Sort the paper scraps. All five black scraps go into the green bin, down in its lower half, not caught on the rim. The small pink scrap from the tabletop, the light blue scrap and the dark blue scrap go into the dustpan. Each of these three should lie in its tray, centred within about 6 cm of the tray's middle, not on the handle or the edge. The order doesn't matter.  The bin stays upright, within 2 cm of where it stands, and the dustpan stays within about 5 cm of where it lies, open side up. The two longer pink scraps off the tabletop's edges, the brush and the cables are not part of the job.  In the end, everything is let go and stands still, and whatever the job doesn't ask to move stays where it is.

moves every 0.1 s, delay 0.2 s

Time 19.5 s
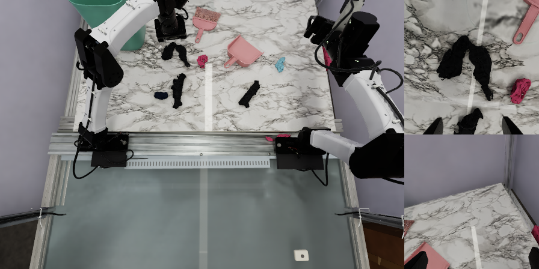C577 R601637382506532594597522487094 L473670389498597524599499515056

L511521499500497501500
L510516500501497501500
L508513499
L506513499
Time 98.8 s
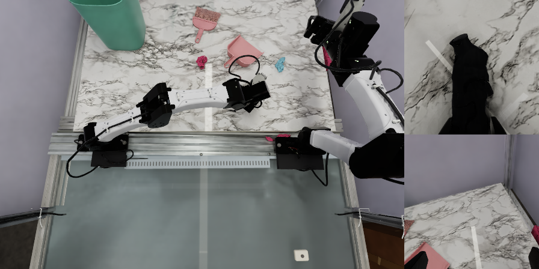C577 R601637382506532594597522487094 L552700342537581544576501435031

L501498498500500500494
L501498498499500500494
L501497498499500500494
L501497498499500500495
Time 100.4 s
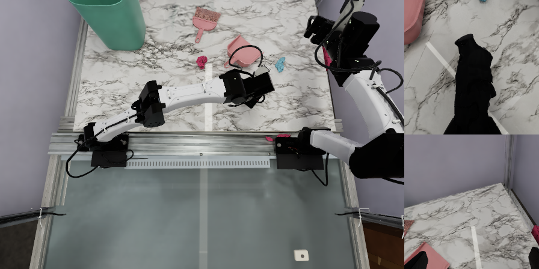C577 R601637382506532594597522487094 L550685340538581544576500435026

L499489500
L500491501
L500496503
L501500503
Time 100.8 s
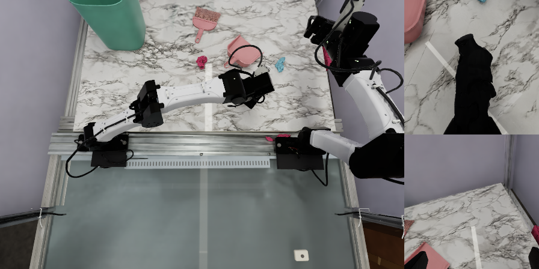C577 R601637382506532594597522487094 L549683339539581544576499435026

L502503503
L502503502
L502503502
L502503501
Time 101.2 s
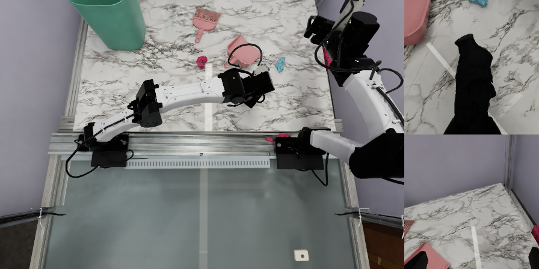C577 R601637382506532594597522487094 L549682340539580545576499435026

L501503501
L501504500
L500504500
L500504500
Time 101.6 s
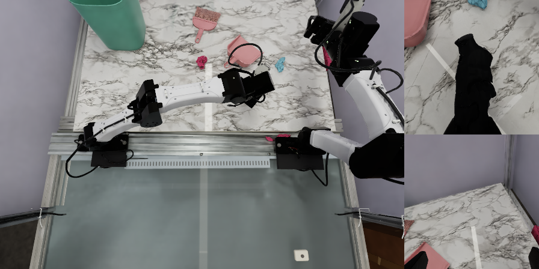C577 R601637382506532594597522487094 L550681340540580545576499435026

L500504500
L500504500
L500504500
L490496509499499502500
L481488517499497502500
L467476527498495503500
L453463539498493503500
L452450542498493501500
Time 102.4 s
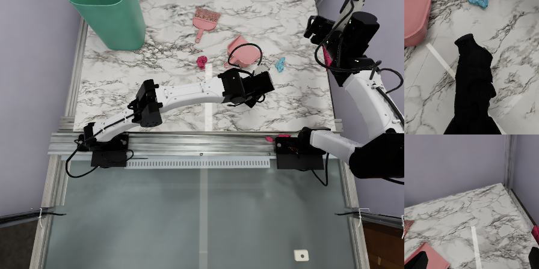C577 R601637382506532594597522487094 L547683341537581545577501436026

L455446537499494499500
L460454527498497499500
L471475511497500502500
L470482510496500503500
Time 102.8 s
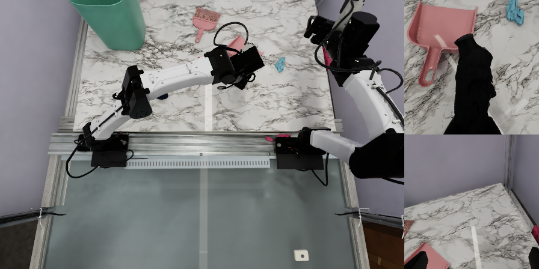C577 R601637382506532594597522487094 L535670356533580550584500445026

L468481513496500503500
L461476518496499502500
L467473516
L466469516498499500500
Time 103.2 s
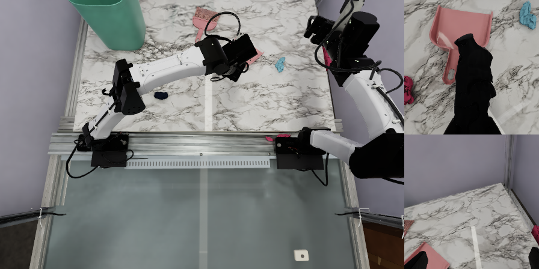C577 R601637382506532594597522487094 L528668360529582549585501447026

L467470515498499500500
L462474515497499501500
L467480512497500501500
L464478513497499501500
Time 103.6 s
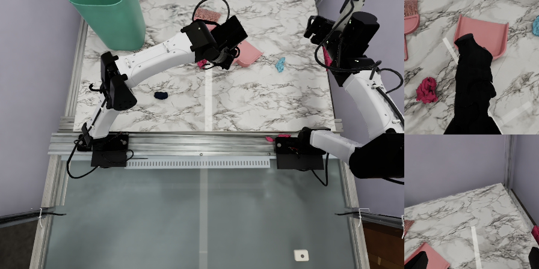C577 R601637382506532594597522487094 L520660367528582550587500451026

L464476512498500501500
L461475514497500501500
L467479510
L465478511498500500500
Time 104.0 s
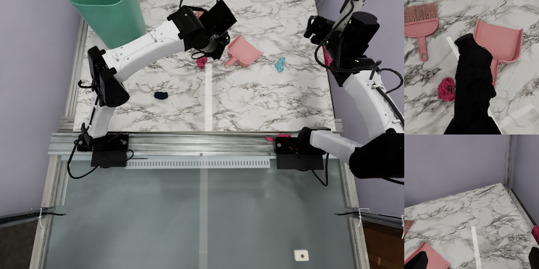C577 R601637382506532594597522487094 L512656373526582551589500454025

L465478510498500500500
L460476512497499500500
L467478510
L466478510498500499500
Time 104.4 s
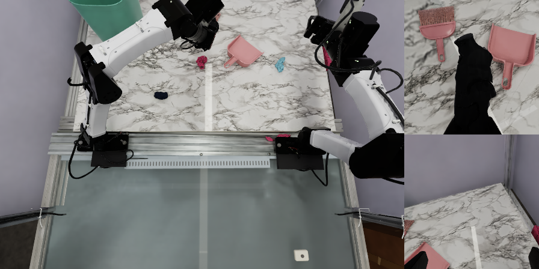C577 R601637382506532594597522487094 L502650380524582552591501458025

L466475510499500499500
L462471511499500498500
L468474508
L466474509499500498500
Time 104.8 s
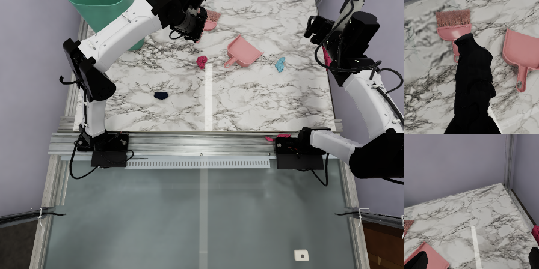C577 R601637382506532594597522487094 L492647385521583552592501461025

L467474509499501498500
L463472511499501497500
L469473508500501497500
L467471507501500496500
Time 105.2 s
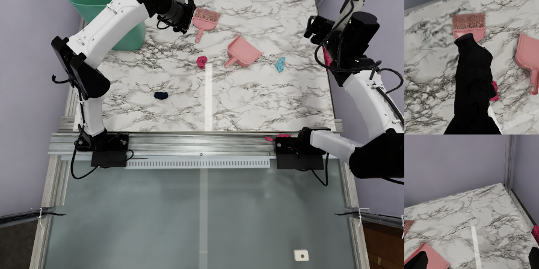C577 R601637382506532594597522487094 L483643391519583552594501465025

L468471506501501497500
L463470509501500497500
L468474507501501497500
L467476506500501497500
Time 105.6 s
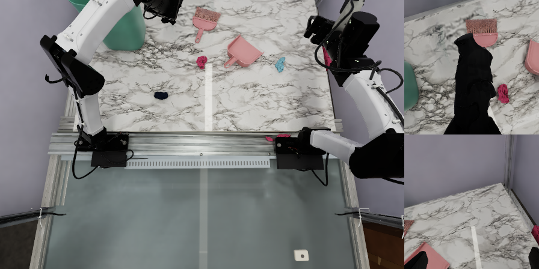C577 R601637382506532594597522487094 L475639396519582554595500468025

L467477505500501497500
L463474507500501496500
L470477505501501497500
L468478505501501497500
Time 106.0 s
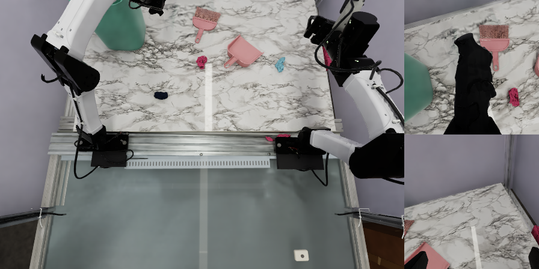C577 R601637382506532594597522487094 L463634402517582555596499472025

L469481504500501497500
L463478507501501496500
L469480506501501497500
L469486506500501497500
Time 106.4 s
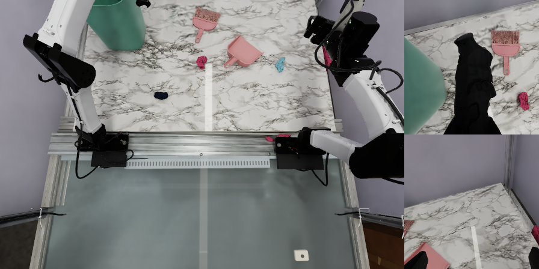C577 R601637382506532594597522487094 L454631406516581557597498475025

L471490505499502497500
L466493509499501497500
L471497508498501498500
L471503510497501498500
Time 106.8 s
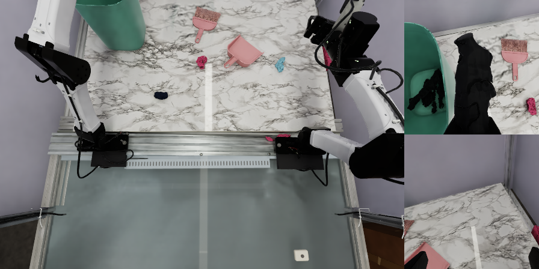C577 R601637382506532594597522487094 L441625410515578560598497480025

L473510511496502498500
L466513513495501497500
L472511510496501498500
L476516510495501498500
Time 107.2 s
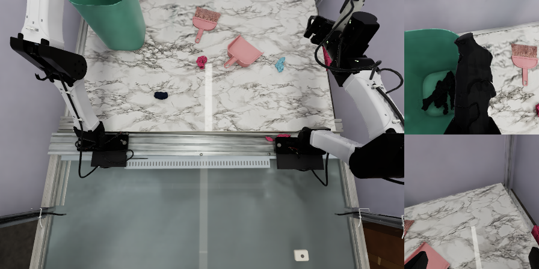C577 R601637382506532594597522487094 L430625415513579561599496484025

L481524509493502498500
L478532511491501498500
L481527509492501498500
L483531506490500499500
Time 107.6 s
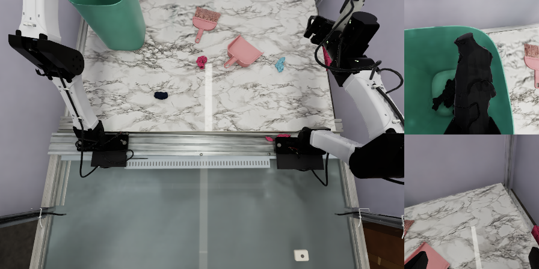C577 R601637382506532594597522487094 L422630419511581558599496487025

L489533503489501499500
L489539502488500499500
L490534500489500499500
L489538498488500499500
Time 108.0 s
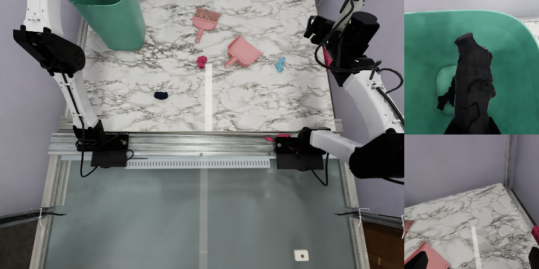C577 R601637382506532594597522487094 L417639422508585551599497490025

L489543497486500500500
L489549497485499501500
L489557494483499502500
L490557491483499502500
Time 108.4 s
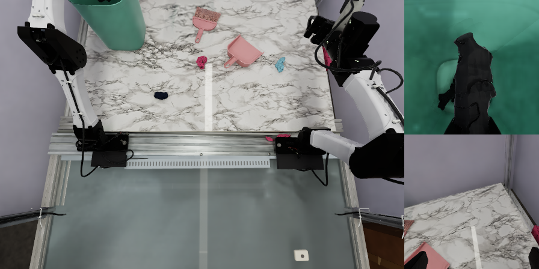C577 R601637382506532594597522487094 L414648423506589544600497493025

L490551490484499502500
L492536494489499501500
L492532495491499501500
L493529493491499501500
